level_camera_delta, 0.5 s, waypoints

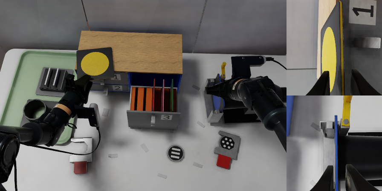R 253 767 406, -2 87 50, 100 0 4, 12. L -176 801 450, 39 25 89, 3 96 -28, 20. Camera 956, 0 90 45, 100 0 0

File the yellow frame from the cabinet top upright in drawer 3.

R500500500500500500499 L511500519501500500501
